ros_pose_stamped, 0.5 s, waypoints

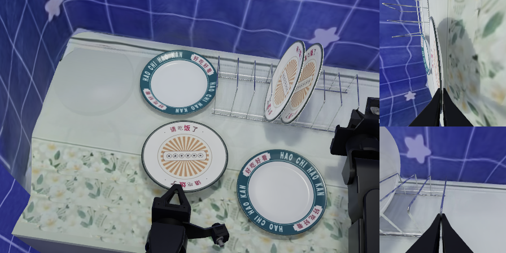R 569 -249 86, 93 -2 -37, 0 -100 6, 2. L 374 85 42, 93 2 -37, -37 1 -93, 3. Camera 110 19 811, 47 7 -88, 15 -99 0
right_pose: {position: {x: 0.5692, y: -0.2495, z: 0.0861}, orientation: {x: 0.827, y: 0.018, z: 0.561, w: 0.026}}
right_gripper: {position: 0.0023}
left_pose: {position: {x: 0.3736, y: 0.0851, z: 0.0419}, orientation: {x: -0.587, y: 0.582, z: -0.389, w: 0.406}}
left_gripper: {position: 0.0028}

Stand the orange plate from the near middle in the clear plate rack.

right_pose: {position: {x: 0.5678, y: -0.2496, z: 0.0842}, orientation: {x: 0.830, y: 0.018, z: 0.557, w: 0.025}}
right_gripper: {position: 0.0000}
left_pose: {position: {x: 0.3478, y: 0.0833, z: 0.0660}, orientation: {x: -0.586, y: 0.579, z: -0.400, w: 0.403}}
left_gripper: {position: 0.0000}
